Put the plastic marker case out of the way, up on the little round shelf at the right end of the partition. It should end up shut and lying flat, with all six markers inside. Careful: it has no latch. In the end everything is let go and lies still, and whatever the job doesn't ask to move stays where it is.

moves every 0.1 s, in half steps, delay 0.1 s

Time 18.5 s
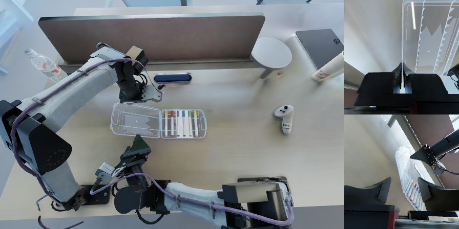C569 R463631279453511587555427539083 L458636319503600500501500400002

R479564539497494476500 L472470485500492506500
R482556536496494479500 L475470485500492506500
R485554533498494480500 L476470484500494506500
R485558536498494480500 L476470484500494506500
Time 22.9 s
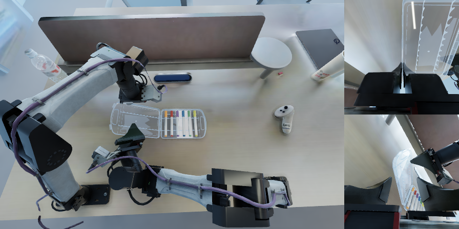C569 R459632290454512588553424538076 L458636319503600500501500400002

R503516533503498483494
R499520520502496484500
R501520516502498487500
R501518516500500489500 L500498497500500500524
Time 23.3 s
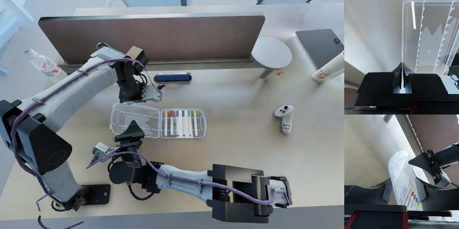C569 R459632293455513588550422537069 L458636320503600501501501400002

R502518514500500492500 L500498497500500500524
R502520514499500493500 L500498497500500500517
R502522511499500493500
R503522509499500493500
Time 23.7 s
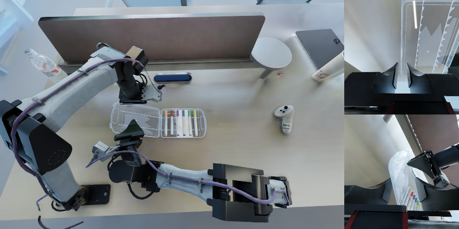C569 R459631294455513588549421536069 L458636320503600501501501400025

R503522509499500493500
R501522510499500493500 L496480493496500501500
R501522510499500493500 L492460488494500503500
R503522509499500493500 L489430494504498499500
R501522507499500493500 L486414500513494493500
R501522507500500494500 L482410498516494491500
R501520507500500494500 L480388508529490487500
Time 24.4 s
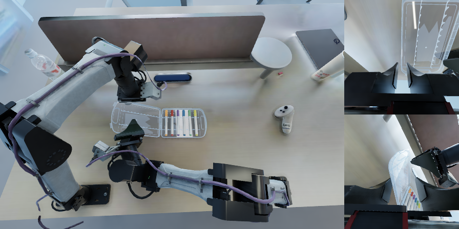C569 R459631294455513588549421536069 L457630320504600502501502400025

R501520507 L482372519537486481500
R501520507 L487386518536486483500
R507506507497502500500 L485390525540482482500
R514492506496506507500 L485392531543478482500
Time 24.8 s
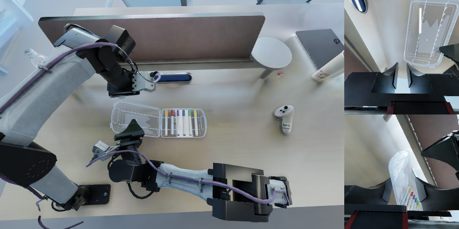C569 R459631294455513588549421536069 L455619321509599513505513401025

R514492506496506507500 L488410528537482484500
R528480504491510517493 L488408528540476482500
R542468504486514526493 L489404527543470479500
R555454503482516539487 L489400527545462475500
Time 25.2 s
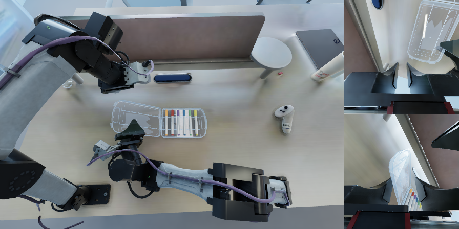C569 R460632294456514589551423538064 L453608323513595527515525404025

R562438505480520549491 L491402525545456472500
R562432505481520556490 L499416523539454469510
R562440505480520557495 L508428523535452467510
R562450502480520557500 L518440522532450464524
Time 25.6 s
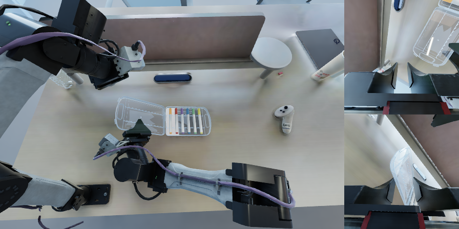C569 R467626294458514590566437541051 L452598325515589544535536414031

R561454503481520559500 L523444519531450463519
R561456503482518560500 L528448518530450461528
R561454503484518562500 L536446518528450460518
R562454505484518565500 L543452517525450457523
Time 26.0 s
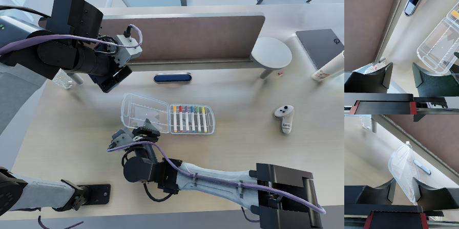C569 R474622294461514591581457541050 L454595327514584553559536427064

R562450505485518566500 L546458517523450457513
R566454504485518569500 L550468516520448457512
R568458502485518569500 L553476516520448457505
R566476501480516560500 L541486514514462468500
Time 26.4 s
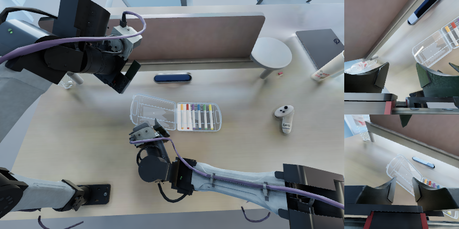C569 R483618294464512593591482538050 L460594327513580559578528445084

R565494499476514553500 L525494512506476478500
R561502498471512551500 L514486515508486485500
R560512493467508547500 L512484516509492489500
R558520492466508546500 L511484517510496490500
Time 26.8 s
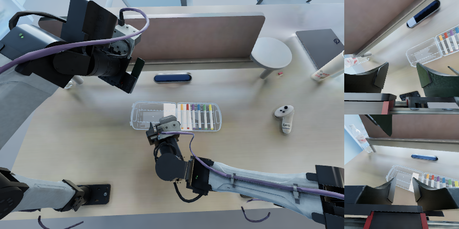C569 R491616294467512594594510532050 L462595327512579560586521454086

R558526489465508544500 L511484517510496493500
R561534489465508544500 L511484517510496493500
R561540489465510544500 L511484517510496493500
R561544489465510544500 L511484517510498493500
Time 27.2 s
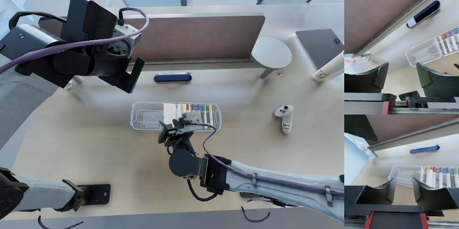C569 R499617294469518593591535523050 L462595326512579560587521454086

R560544488465512544500 L511484517510498493500
R560548488463512543500 L511484517510498493500
R560550488463514543500 L511484517510498493500
R557556488463516543500 L511484517510498493500
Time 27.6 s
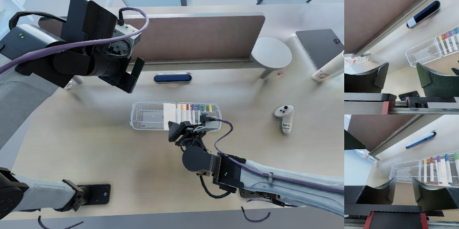C569 R507621294471525592584554512050 L462595326512579560587521455086

R556560486463518543500 L511484517510498493500
R551562488465518544500 L509484516510498493500
R549560487467518544500 L508486514509498495500
R541560489467518544500 L505490509507498496500
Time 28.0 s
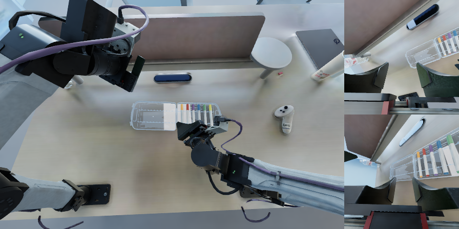C569 R515629294474534590570571493050 L463595328513578562587520455086

R533556491472520546500 L504492507
R520536492479514536500 L503492506
R514536495482512531500 L501494504
R511536495484510524500 L500494503
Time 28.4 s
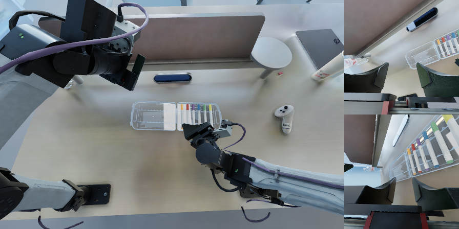C569 R519635293476540588556580479050 L464594328514577563587520456086

R514542495487508518500 L501494501
R517544492487508515500 L501494501
R516540493487508515500 L500494503
R516536493487508515500 L500494503
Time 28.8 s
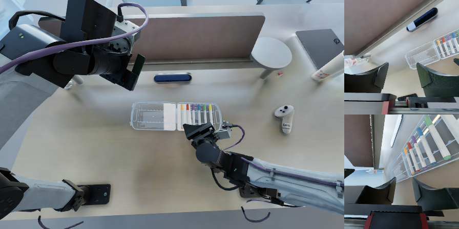C569 R520639293476543587548583472050 L464594328514577563588520456086

R516534493488508514500 L500494503
R517526492493506510500 L501494501
R517516495496506507500 L501494501
R514512495496504504500 L500496503
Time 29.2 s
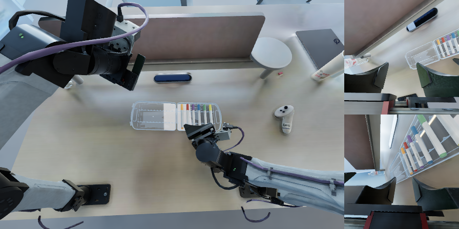C569 R520640293477544586543584468050 L464594328514577563588520456086

R514510495 L501496501
R514512495 L500496500
R514512495 L500496500
R514512495
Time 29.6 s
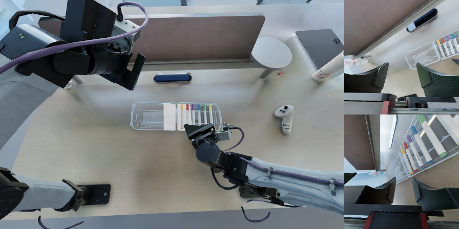C569 R520640293477545586542585468050 L464594329514576563588520456086

R514512495
R514512495
R514512495
R510508496
R506502497
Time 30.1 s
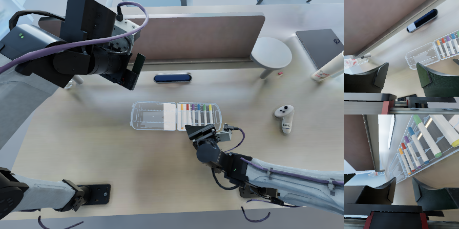C569 R522642293477546586542584466050 L464594329514576563588520456086

hold
hold
L500496497
R500496500 L500496497
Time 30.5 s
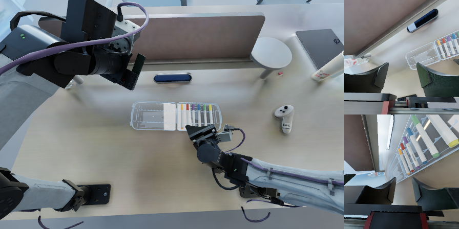C569 R522642292478546586542584466050 L464594329514576563588520457086

L500496497
L500496497
L500494497
L500492497
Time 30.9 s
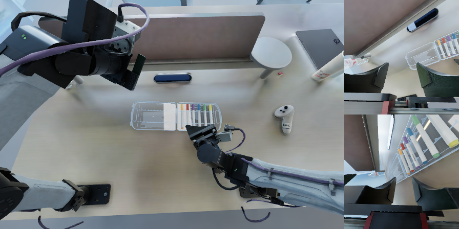C569 R522642292477546586541585466050 L464594329514576563588520457086

L499494499
L499494499
L499494499
L499494499
R490494498506496495500 L500506500499508499500
R480486499510492490500 L500520500499516499500
R463472499519486479500 L501544501497532494500
R448458503529482473500 L504556504497544491500
R432446503537480466500 L507558510496554487494
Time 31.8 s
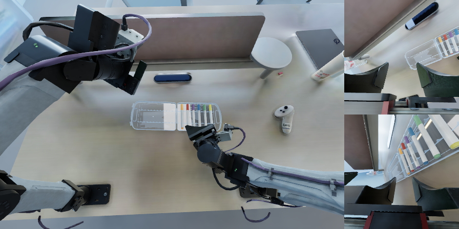C569 R522642292477545586545583468050 L464599328515578561586520453086

R431448505540482460500 L515554516499560484494
R438456506541484456504 L525552515501564483488
R443460507540486455500 L528552512501566483488
R447462508540488452506 L529552511499568482488
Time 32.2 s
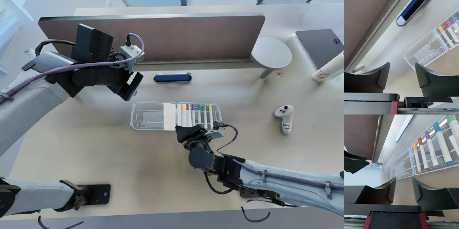C569 R512635292472536589563577489052 L462613328532580551572514432074

R449462507540488452500 L529558511498568483490
R450466505538490450505 L529570508493568484488
R452470504538492450500 L530582502491568487489
R452472504537494449505 L528582498489568485488
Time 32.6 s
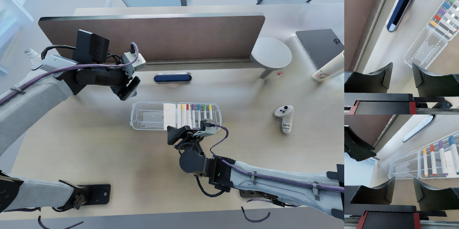C569 R505631292471527592579562506058 L464619330549578539552510415057

R455474504537494449500 L526578495489568485491
R459476503536496447505 L524572494489568483490
R460480502534498446500 L524562491488566481494
R460482502533500447505 L523554487485562481500
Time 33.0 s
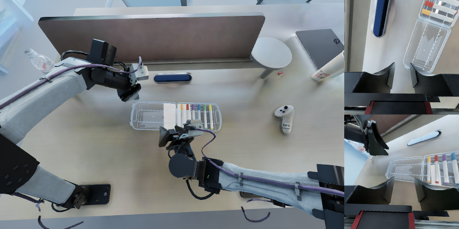C569 R499628292471520594590539519063 L467632331560577521526505404043

R460484502531500446500 L522550479484558482500
R463488499531500446506 L523556478485544484500
R465492497530502444500 L525562474485530487500
R465494495529502446506 L523560475485518487500
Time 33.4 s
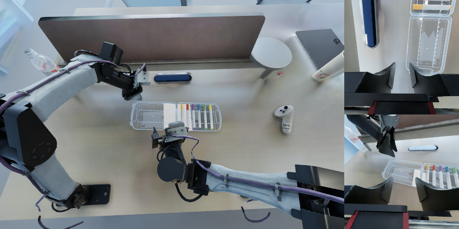C569 R494627293473515595596512525069 L470640333566575506504505400042

R465496495527504444500 L521558478486512488500
R466498493527504444505 L518558478485508490500
R466502493527506444500 L521560478486508491500
R466506490524506444505 L522554479486508491500
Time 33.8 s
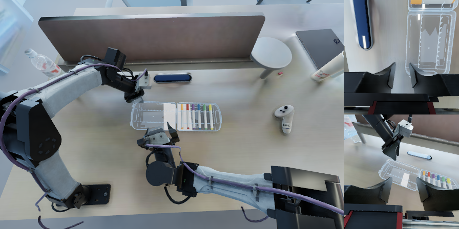C569 R489626292475510596596487526075 L470645332566575503501503400042

R468508489523508443500 L523552478486508491500
R468510486522508444505 L516536479486506491500
R469514485522508444500 L508522479488504493500
R471522483522508441500 L506516478488504493500
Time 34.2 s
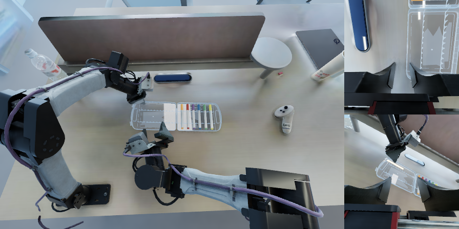C569 R483627292478506597588457522081 L472649333567574503500504400042

R469526482520510440500 L505516476486504494500
R468528481519510441500 L505514476486504494500
R468528478516510444500 L506514478486504494500
R479524481513508458500 L506514478486504494500
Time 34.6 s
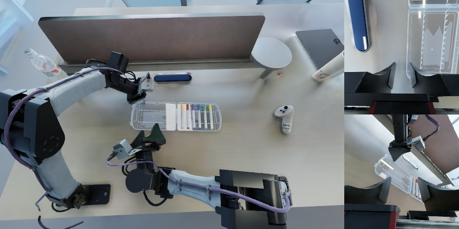C569 R479629291481503598575436516082 L472649333567574504500504400042

R484524480510508464505 L506514478486504494500
R485526481508508468505 L506514478486504494500
R481528480508508471500 L506514478486504494500
R482532481507506472500 L506514478486504494500
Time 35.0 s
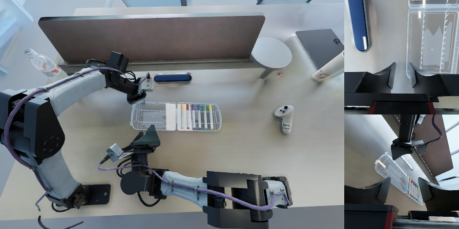C569 R476631290484501599560421510086 L472649332567574503500504400042

R485532481505506476500 L503514480489504494500
R489520485503504483500 L502512484490504495500
R489510488503502489500 L499508487493502498500
R490508490502500493500 L496504490494502500500
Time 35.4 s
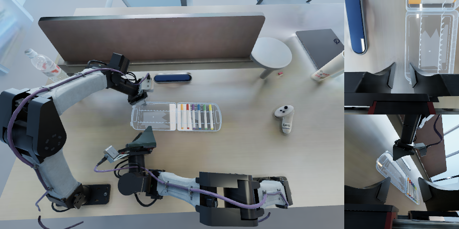C569 R474632289485500599552415508086 L473650331569572500499501400042

R490510490 L495504491
R490510490 L495506491
R490510490 L495504494
R489510488 L495504494
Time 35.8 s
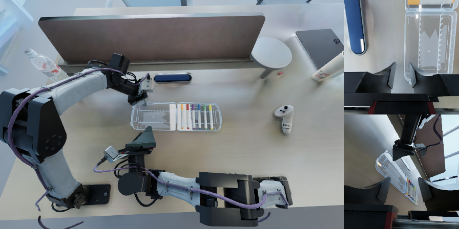C569 R474632289485500599551415508086 L473650331570572500499501400042

R492510488 L495504494
R490510490 L495504494
R490510490 L495504494
R490510490 L495504494
R490510490 L495504494
R490510490 L495504494
R492512488 L495504494
R496516490 L495504494
R499518493 L496504496
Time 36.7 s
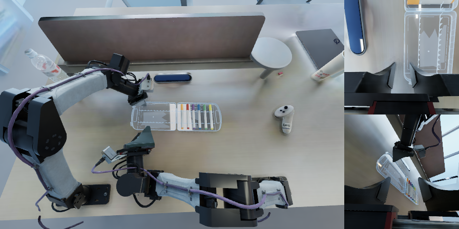C569 R473631289485500599551415508086 L473650331570572499499500400042

R502512496 L496504498
R503510497 L497500500
R501510499
R501510499
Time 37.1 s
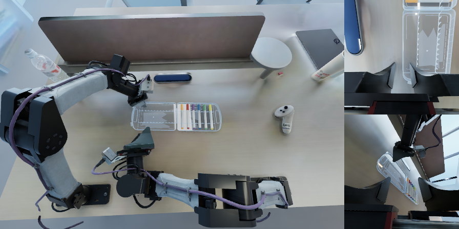C569 R473632288485500599551414508086 L473651330569572498498499400042

R501510499 L500496503
R501510499 L500496503
R501510499 L500496503
R501508499 L500496503
R501506499 L500496503
L500496503
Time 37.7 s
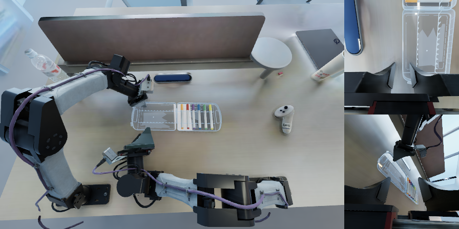C569 R473633288485500599550414507086 L473651329569572498498499400042

L500496503
L500496503
L500496503500500500494
L500496503500500500494
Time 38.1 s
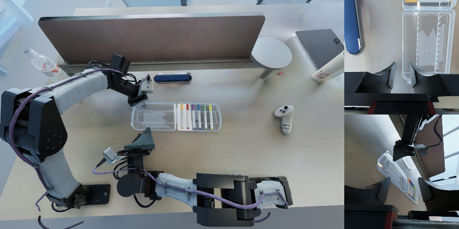C569 R473633288485500599550414507086 L473651329569572497498498400041

L501496504501500499488
L503496506503500500488
L503496506503500500488
L503496506503500500488
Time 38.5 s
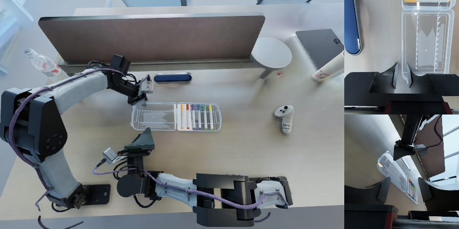C569 R473633288485500599550414507086 L473651329569572497498498400025

L500496506503500500488
L500496506503500500489
L500496506503498500492
L500496506503500500494
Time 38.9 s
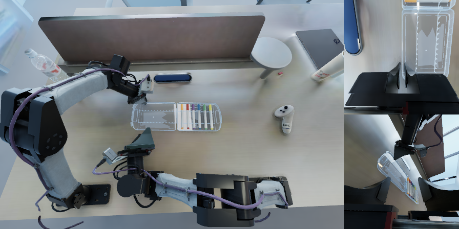C569 R473633288485500599550414507086 L473651329569572497498498400008

L500496506503500500495
L500496506
L500496506
L500496506
L498494504501498504504
L494490503500498508500
L490484498499498517500
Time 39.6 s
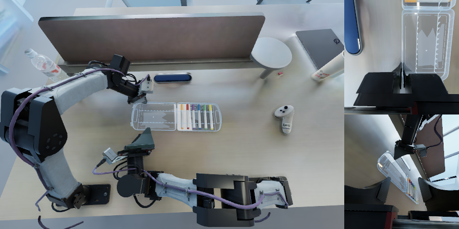C569 R473633288485500599550414507086 L473651329569572497498498400002

L485482492496498525500
L481482485492498532500
L479482478492498538500
L475484474490498542500
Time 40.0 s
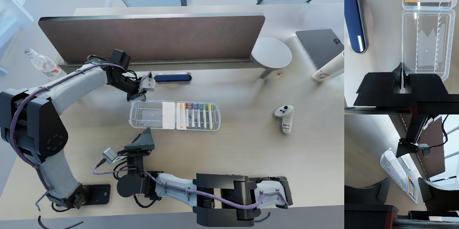C569 R473633288485500599550414507086 L472648331565576498498499400002

L471488469489496543500
L471484469489496546500
L473482471489496546500
L471482472490496548500
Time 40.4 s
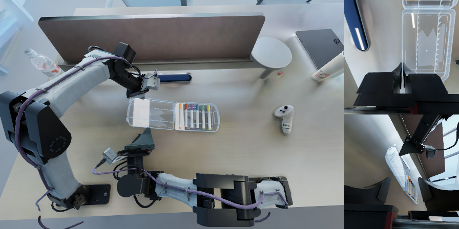C569 R473633288485500599550414507086 L472641330551586498496500400002

L470482471490494548500
L468482469491494549500
L467480471491494549500
R498506516501506499500 L468480472491494549500
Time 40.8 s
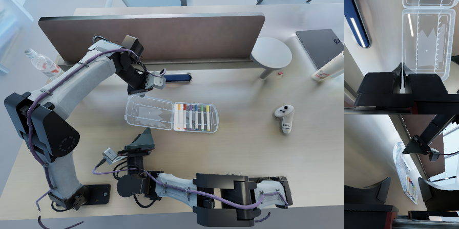C569 R473633288485500599550414507086 L472636330537593498496500400002

R498512532500514497500 L467478473491494552500
R503520547500520494500 L466488472490494542500
R511526556499524490500 L463498472490492534500
R518522568499530487500 L469502482494492520500
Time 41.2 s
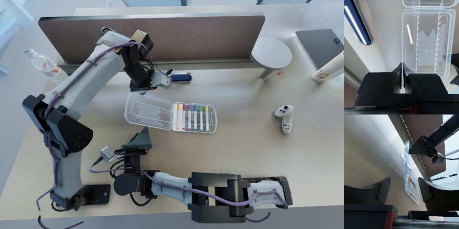C569 R471635290489499599553415505086 L472632329524597498495499400002

R517520571498530486500 L484500498500494508500
R515514551498522486500 L490500501503494506500
R516510543498514486500 L490500501503494506500
R514510539498508489500 L490500501503494506500
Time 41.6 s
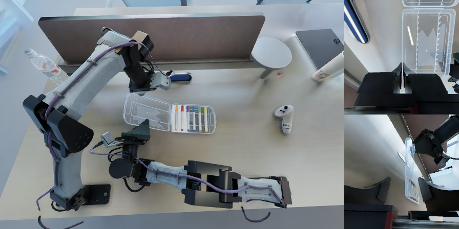C569 R471636299502499600552415498086 L471632328522597497496498400002

R510512540498504489500 L490500501503494506500
R510512537498504489500 L490500501503494506500
R509512530497502491500 L490500501503494506500
R504512521497500491500 L491498503503496506500
